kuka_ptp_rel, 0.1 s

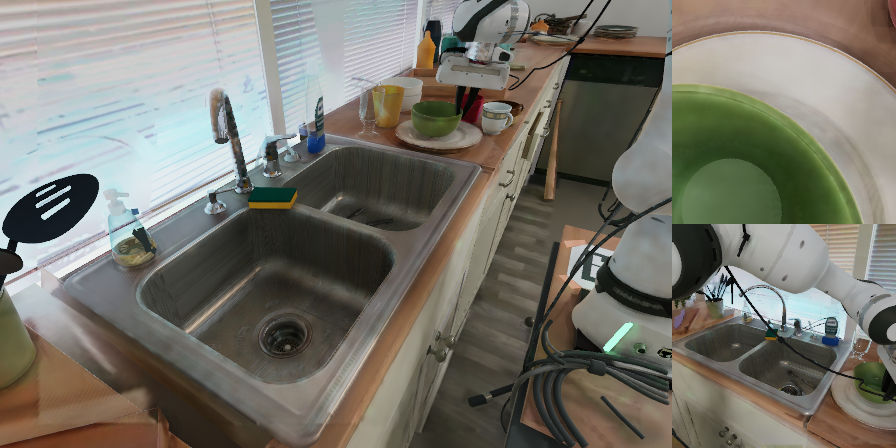R joints -48 24 0 -96 8 122 52, 466 -484 72, 12 6 -99, -86 -50 -13, 8. Camera 199 654 445, 45 -68 -58, -85 -53 -3

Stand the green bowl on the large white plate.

PTP_REL {A1 0.03, A2 0.09, A3 0.00, A4 -0.02, A5 0.00, A6 0.10, A7 0.03}
GRIP(0.0)
